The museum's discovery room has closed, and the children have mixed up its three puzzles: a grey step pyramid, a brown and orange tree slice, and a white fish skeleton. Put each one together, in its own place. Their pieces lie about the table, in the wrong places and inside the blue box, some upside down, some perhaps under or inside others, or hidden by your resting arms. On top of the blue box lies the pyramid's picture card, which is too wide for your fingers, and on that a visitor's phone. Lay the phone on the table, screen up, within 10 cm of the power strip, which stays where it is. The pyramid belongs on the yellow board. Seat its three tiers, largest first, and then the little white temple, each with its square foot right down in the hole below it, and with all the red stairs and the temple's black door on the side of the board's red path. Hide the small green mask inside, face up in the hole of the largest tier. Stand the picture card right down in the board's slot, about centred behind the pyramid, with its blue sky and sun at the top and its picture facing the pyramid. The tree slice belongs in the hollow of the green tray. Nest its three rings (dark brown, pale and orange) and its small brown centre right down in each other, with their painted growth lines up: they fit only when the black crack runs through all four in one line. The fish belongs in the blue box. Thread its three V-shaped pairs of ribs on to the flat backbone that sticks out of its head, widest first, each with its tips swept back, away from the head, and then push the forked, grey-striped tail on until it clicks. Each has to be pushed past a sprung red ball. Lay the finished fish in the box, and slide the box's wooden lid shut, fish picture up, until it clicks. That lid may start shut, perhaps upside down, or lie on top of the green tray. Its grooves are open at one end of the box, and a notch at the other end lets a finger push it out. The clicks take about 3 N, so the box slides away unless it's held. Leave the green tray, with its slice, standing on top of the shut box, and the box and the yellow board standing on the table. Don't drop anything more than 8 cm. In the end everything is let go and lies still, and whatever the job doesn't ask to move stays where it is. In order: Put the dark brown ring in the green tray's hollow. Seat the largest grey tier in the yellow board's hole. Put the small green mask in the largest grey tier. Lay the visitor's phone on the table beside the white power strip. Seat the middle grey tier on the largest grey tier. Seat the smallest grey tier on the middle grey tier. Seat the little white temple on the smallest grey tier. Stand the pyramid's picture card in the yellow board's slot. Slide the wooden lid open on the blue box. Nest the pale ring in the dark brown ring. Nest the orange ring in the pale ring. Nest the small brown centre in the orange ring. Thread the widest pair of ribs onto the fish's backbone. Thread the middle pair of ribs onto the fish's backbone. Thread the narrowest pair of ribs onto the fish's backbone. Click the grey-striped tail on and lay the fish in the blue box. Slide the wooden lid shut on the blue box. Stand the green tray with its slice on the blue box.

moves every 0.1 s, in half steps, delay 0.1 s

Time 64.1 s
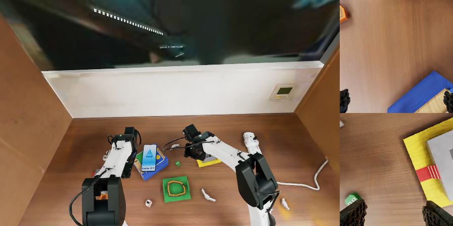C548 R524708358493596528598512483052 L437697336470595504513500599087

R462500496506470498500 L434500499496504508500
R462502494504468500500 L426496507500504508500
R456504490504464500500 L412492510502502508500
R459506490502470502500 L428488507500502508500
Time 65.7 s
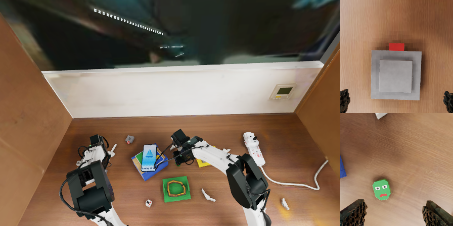C548 R508711355487595529592501539052 L399713339464593502508500600087

R473536473496462496500 L506498496
R481536473496468496500 L506496498
R485534471494476496500 L506494498
R489526474494484500500 L506494498
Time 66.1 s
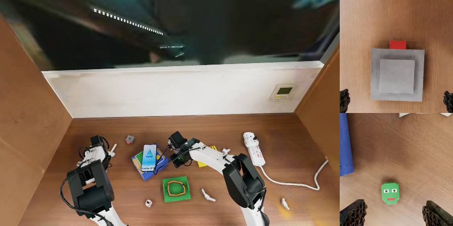C548 R505713354485595529585497553052 L399714339465594502508501600087

R493520480496490502500 L504494498
R497516484496492504500 L504494498
R499510486496494504500 L502494498
R502506490498496506500 L502494498
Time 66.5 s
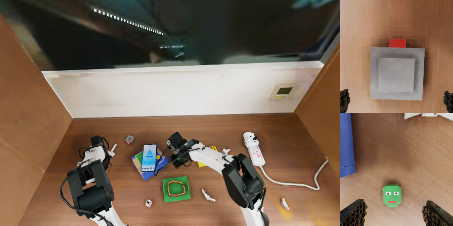C548 R504714354484594529583497555052 L399715339466594502508501600087

R499502488498496506500 L500492500
R501504484496496504500 L500492500
R501500484496496504500 L498492502
R501500486496496504500 L498492502
